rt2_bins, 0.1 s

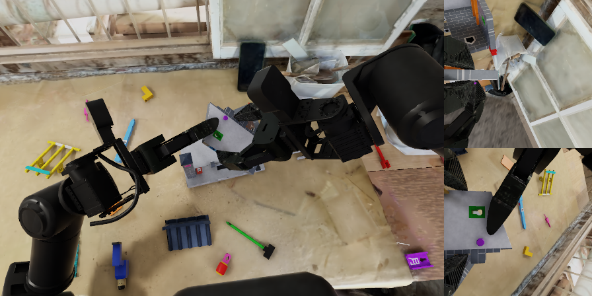R 403 -5 240, 36 63 -68, 87 -48 2, 84. L 420 16 264, 56 -80 -24, -27 -45 85, 14. Camera 164 16 718, 40 -3 -91, -7 -100 0

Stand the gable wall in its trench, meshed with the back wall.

0 128 128 128 128 128 127 0 128 128 128 128 128 128 255
